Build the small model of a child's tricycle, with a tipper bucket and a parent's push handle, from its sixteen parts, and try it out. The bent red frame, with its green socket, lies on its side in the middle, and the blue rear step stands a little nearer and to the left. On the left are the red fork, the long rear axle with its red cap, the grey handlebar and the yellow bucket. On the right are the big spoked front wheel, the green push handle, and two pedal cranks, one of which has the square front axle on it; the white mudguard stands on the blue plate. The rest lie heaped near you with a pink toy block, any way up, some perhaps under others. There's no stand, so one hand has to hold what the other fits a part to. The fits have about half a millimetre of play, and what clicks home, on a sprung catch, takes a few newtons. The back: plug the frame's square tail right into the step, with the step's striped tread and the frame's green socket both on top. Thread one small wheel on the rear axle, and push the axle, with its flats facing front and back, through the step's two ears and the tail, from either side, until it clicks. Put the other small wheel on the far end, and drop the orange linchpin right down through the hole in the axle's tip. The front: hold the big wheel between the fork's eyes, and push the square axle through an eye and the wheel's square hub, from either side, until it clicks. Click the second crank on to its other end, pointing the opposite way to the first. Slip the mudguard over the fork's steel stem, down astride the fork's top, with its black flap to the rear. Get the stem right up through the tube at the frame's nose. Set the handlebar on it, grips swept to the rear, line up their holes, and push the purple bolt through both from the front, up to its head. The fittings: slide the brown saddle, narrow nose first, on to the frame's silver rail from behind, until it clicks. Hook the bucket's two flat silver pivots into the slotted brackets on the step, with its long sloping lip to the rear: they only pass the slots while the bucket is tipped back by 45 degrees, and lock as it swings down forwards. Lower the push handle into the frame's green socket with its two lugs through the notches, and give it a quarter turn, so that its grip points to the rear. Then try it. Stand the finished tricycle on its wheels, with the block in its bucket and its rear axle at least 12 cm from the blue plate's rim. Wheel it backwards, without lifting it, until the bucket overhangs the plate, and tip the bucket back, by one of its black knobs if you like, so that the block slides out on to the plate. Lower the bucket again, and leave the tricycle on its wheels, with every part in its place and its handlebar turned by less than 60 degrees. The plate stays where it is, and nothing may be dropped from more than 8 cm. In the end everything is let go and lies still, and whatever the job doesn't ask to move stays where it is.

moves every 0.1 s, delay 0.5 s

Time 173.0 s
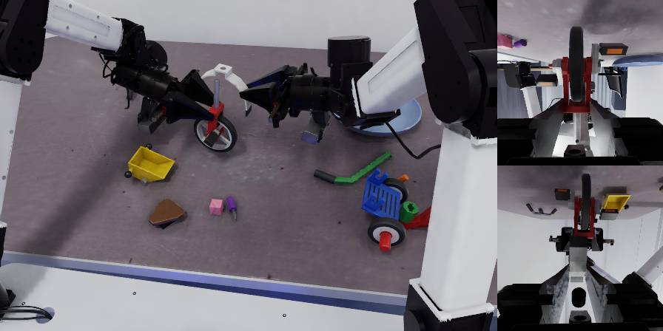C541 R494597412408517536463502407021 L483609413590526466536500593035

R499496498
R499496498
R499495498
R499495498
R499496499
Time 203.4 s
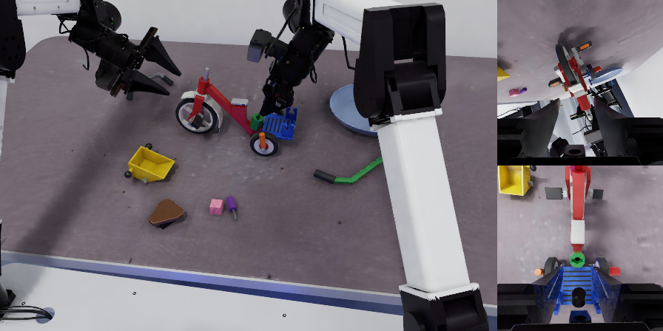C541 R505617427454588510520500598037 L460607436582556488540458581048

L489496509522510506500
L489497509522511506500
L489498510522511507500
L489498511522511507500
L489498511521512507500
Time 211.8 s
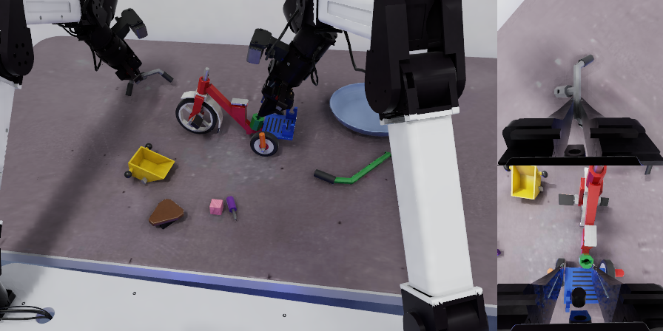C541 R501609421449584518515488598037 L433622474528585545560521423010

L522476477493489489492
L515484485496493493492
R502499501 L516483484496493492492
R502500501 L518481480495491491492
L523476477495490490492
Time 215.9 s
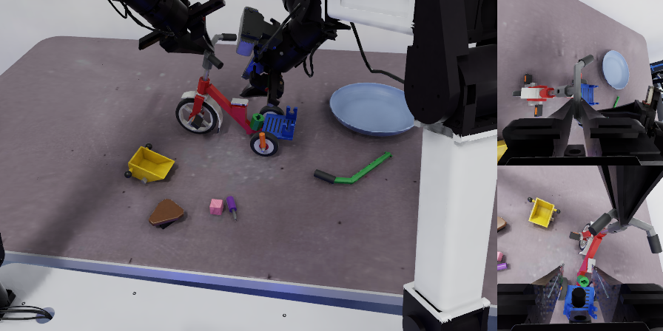C541 R495597415441575531508467594037 L481588428551576540586451483010

L499505501
L498506500
L498506500
L499506500
L499507501
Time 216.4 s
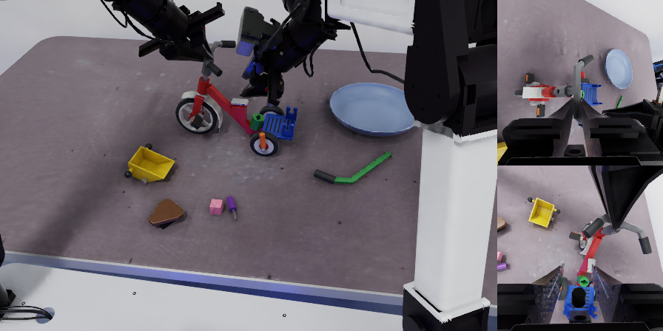C541 R495597415441575531508467594037 L480591428551576540586452483010

L499505501
L500502500
L500502499
L500502499
L500502499
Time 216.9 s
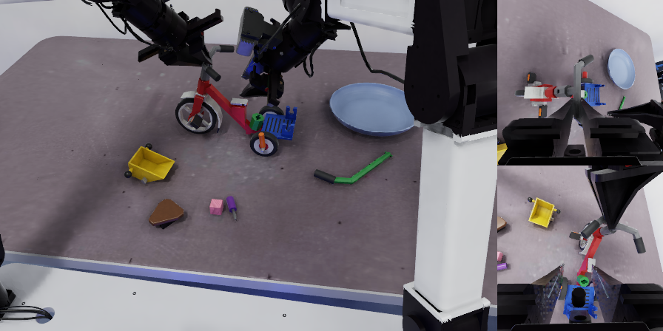C541 R495597415441575531508467594037 L479593428551576541586452483010

L500502499
L500502499
L500502499
L500502499
hold
L499502499
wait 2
L500501499499500500516
L500501499499500500516
L499501500499500500512
hold
L501499501
L501498501
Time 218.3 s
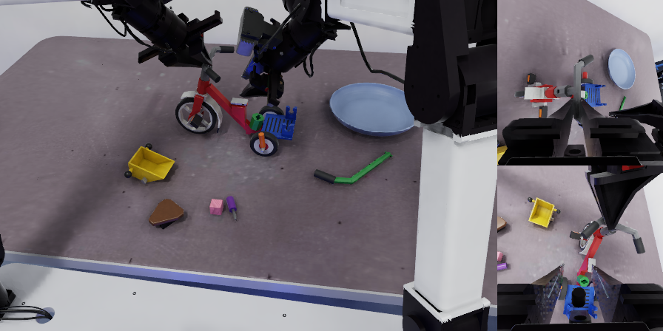C541 R495597415441575531508467594038 L479593428551576541586452482012

L501498501
L501498501
hold
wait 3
R500499500500500500506 L496493496
R500500500500500500506 L491487493
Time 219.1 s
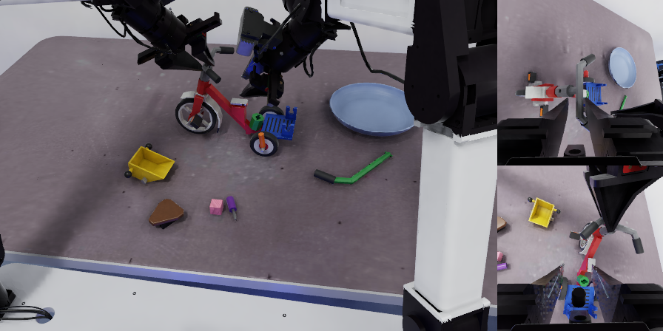C541 R495597415441575531508467594038 L479594428551576540586452482024

R497509488496501498500 L489484491
R494518477493502495500 L489485491
R494520475492503495500 L491489492
R494520474492503494500 L494493495
R495521473492504494500 L497497498
R496520475492504494500 L499499499
R495520474492503494500
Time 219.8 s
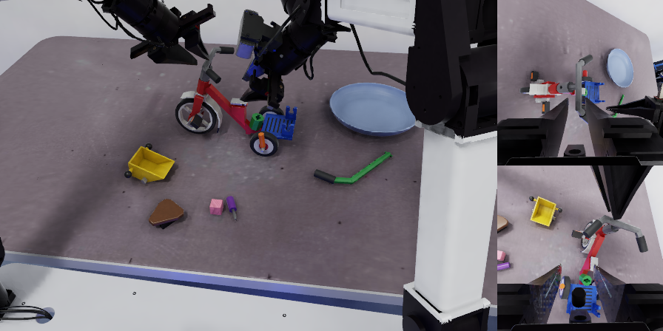C541 R494600411444577529508470595043 L476589426551576540586452482024

R495522472492503494500 L499499499
R496520474492503494500
R495519475493503495500
R495518476493504495500
R496516479494503495500
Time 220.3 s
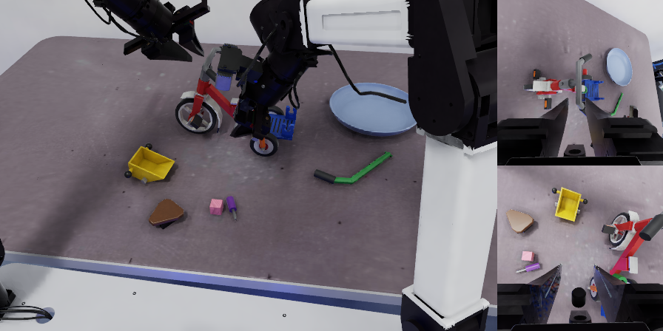C541 R491610396453586519509483598043 L475588425551576540586452482024

R497512485495503496500
R499510487496502497500
R499510489496502497500
R499508490497501497500
R499507491498501498500
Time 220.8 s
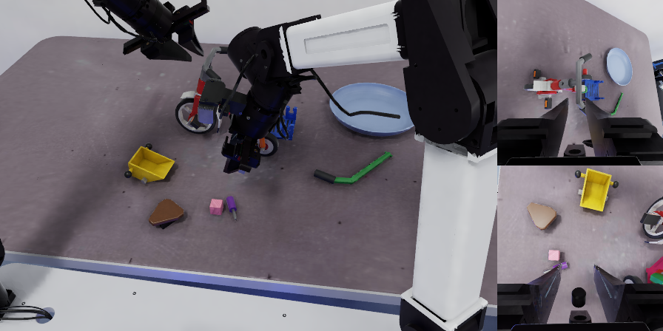C541 R488618385460591512512492599043 L474587425551576540586452482024

R500507492498501498500
R500505494498501498500
R499504495
R499506494498501498500
R500504496
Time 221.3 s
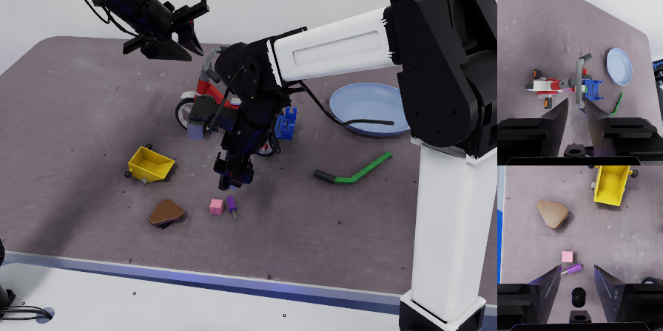C541 R487622380464593508514497599043 L474587425551576540586452482024

R500502498
hold
R502501499
R502501500
hold
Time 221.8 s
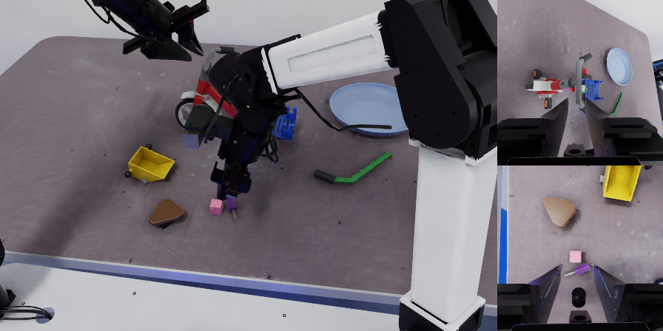C541 R486624377466594506515499599043 L474587425551576540586452482024

R498509500500499499500
R495516500500498498500
R494518501
R495512502501498499500
R495509502
R496508502
R496508502
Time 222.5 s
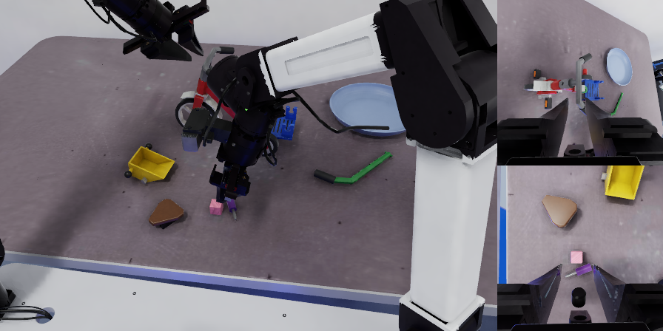C541 R486627377467594505514500599043 L474587425551576540586452482024

R497508502
R496508502
R496507501
R497505501
R499503501
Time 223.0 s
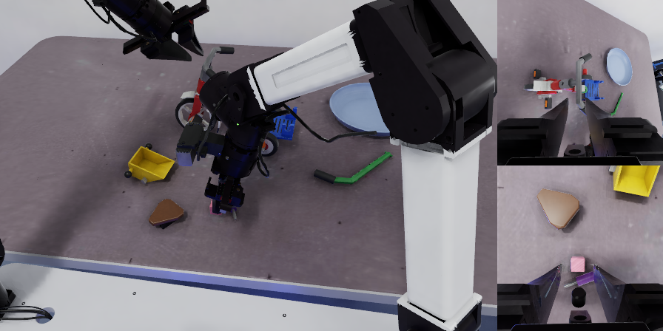C541 R484632377468595505513499599043 L474587425551576540586452482024

hold
hold
hold
hold
R500500501500500501465
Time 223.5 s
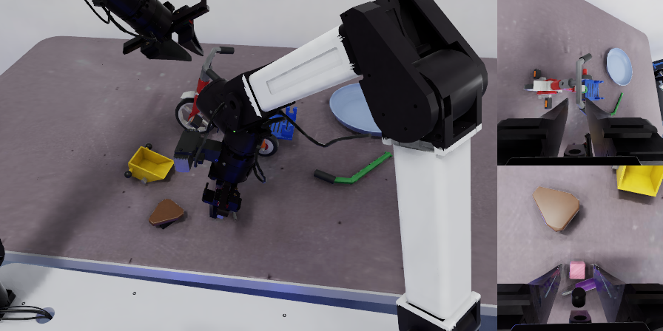C541 R483635378468595505512499599043 L474587425551576540586452482024

R500500500500500501465
R499500500500500501479
R499500500499500501490
R499499500499500501491
R499499499500499500491
hold
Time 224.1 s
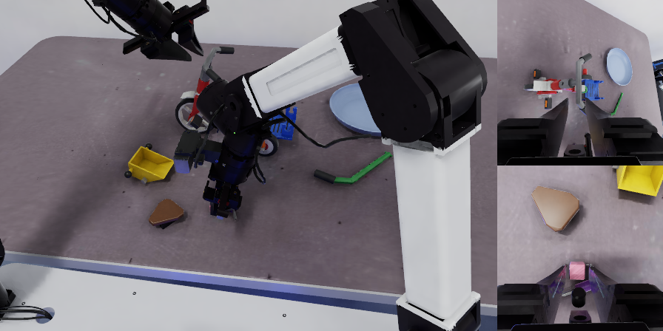C541 R483635378468595505512499599019 L474587425551576540586452482024

hold
hold
hold
R500491500 L487501507
R500482500 L474501515
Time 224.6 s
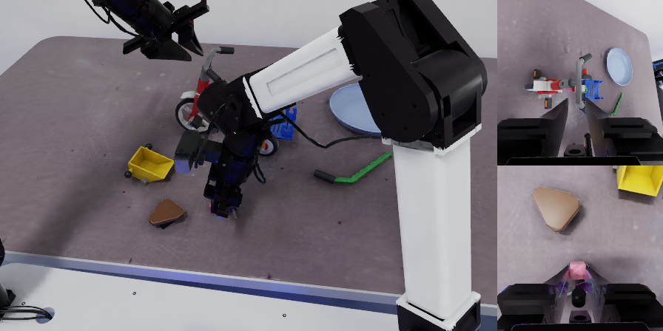C541 R483635378468595505512499599019 L474587425551576540586452482024

R501477500 L468502518
R495485513500500501490 L483501510
R489493526 L497501503
R490499523499499500490 L503501499
R492502520 L503500499
R491502518499498501490 L502500500
R492503519 L502500500
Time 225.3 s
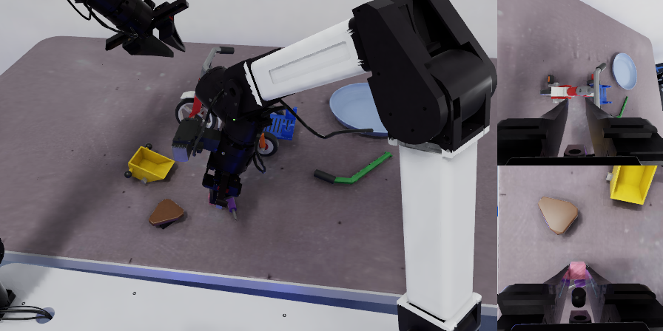C541 R481628380467594505512499599019 L464588431550576541586452484024

R494503515
R496502508
R499505502
R500508500
R500510500
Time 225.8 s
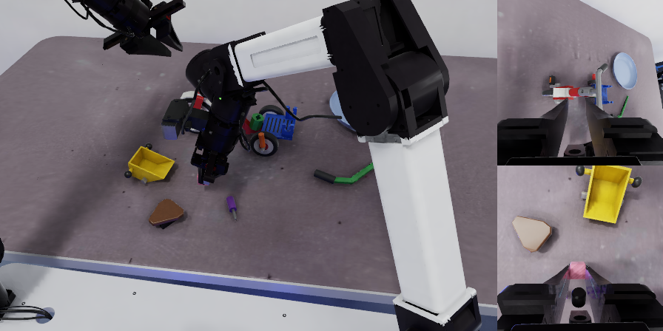C541 R476628391466594504511500599019 L465588430551576540586452483024

R500510500
R500508501
R500508501
R500509500
R500508500
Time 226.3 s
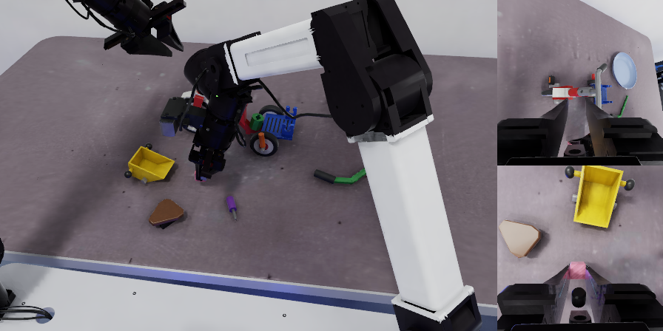C541 R475631393466594504511500599019 L465588430551576540586452482024

R500504500
R500502501
hold
hold
hold
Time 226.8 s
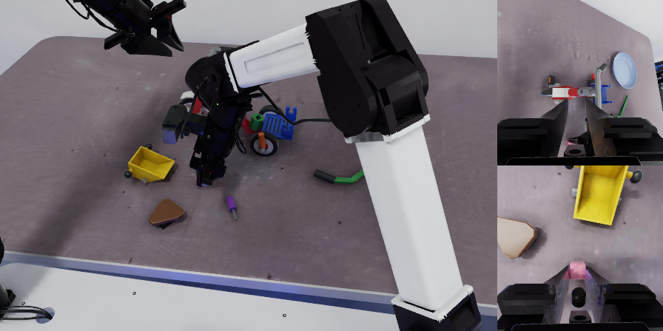C541 R475634393466594504511500599019 L465588430551576540586452482024

hold
R500501500500499500514
R500501499500499500514
R500500500500500500510
hold
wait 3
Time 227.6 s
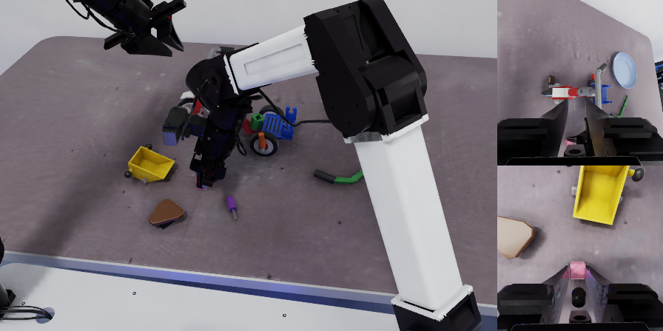C541 R475635393466594504510500599030 L465588430551576540586452482024

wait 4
R503492499
R506484499
R509477499
R508476499
R505485499
R502494499
R501499498
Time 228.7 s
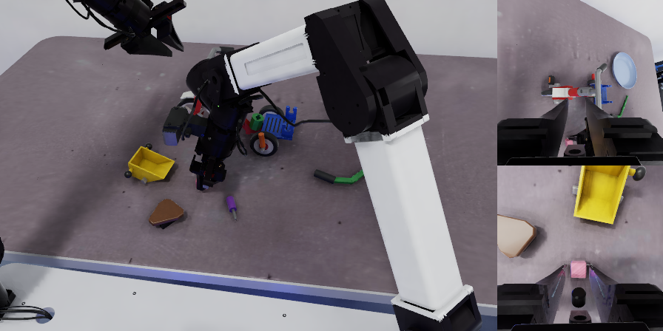C541 R476633393466594503511500599031 L465588430551576540586452482024

hold
hold
R514500503500497500500 L502506486498500501513
R529500507500494500500 L505512472496500501513
R537501509500493499500 L505513467495499501507
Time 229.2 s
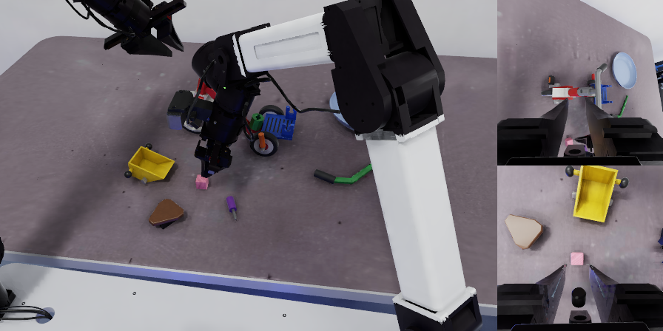C541 R478627393466594504511500599031 L465588430551576540586452482024

R536501508500491499500 L505511468495498500500
R534502506500490500500 L504512469495497501500
R533502505500491500500 L504513469495497501500
R535501506500491500500 L504514469494497501500
R535500506500491500500 L505514469494497501500
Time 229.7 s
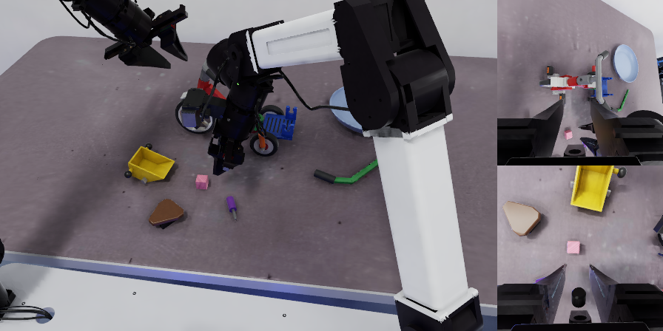C541 R489626396466594502505500600031 L467592419551579534586451483036

R534500506500491500500 L506514470494497501500
R533501507500490500500 L506515470493496502500
R534502506499490500500 L507516470492496503500
R534502505499491500500 L506516470492496503500
R531501504499492500500 L506517470492496504500
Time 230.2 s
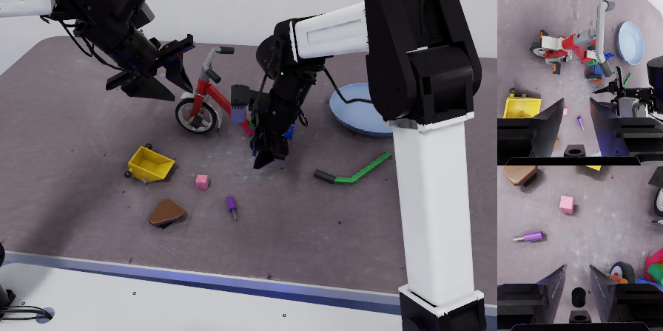C541 R506627400466594498492500600031 L470599403549583526587452489036

R527501503499492500500 L506518470491496504500
R525501503499492500500 L506518470491496504500
R515501500499495500500 L507520471489496506500
R505501498 L508522471488495508500
R499501497 L507520474489495508500
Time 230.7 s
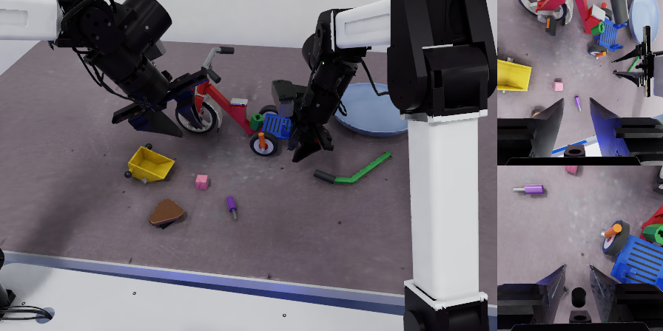C541 R521627404466594494481499598031 L474606389546587517589454497036

R498501497 L508519478488495509500
R499500497 L511520481487495511500
R499501497 L511520488485495513500
R499501498 L509518496485494514500
L506513509488494515500
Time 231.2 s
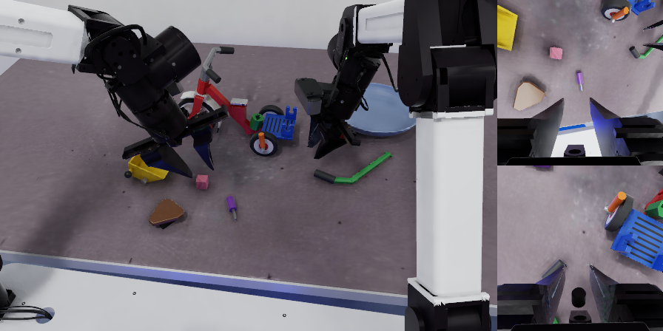C541 R528627405466594493476499597031 L479615374537593502593463507036

L502508516490496514500
L498505515492497511500
L496503512494498508500
L496502510496499507500
L496501510497499506500
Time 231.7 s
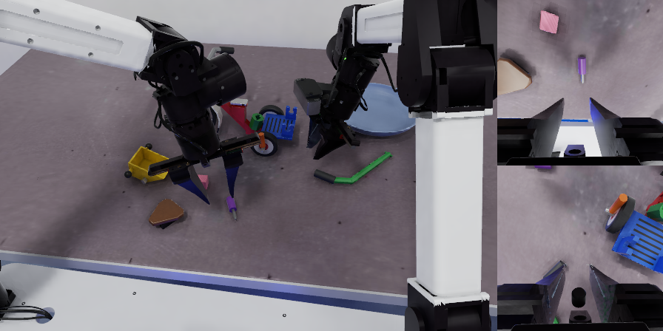C541 R527627405466594492475500597031 L487623372521597485597482518036

L495501507498499505500
L495501506498499505500
L496501507498500505500
L495502507498500505500
L494502506498499505500
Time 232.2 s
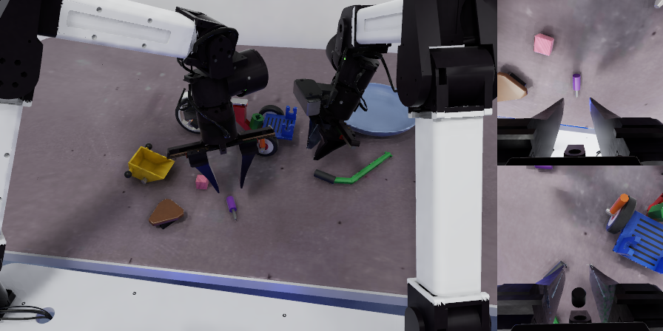C541 R527627405466594492475500597031 L489624379511597478597494522036

L494501504499499504500
L494501502499500503500
L494501500
L494502500
L495502499
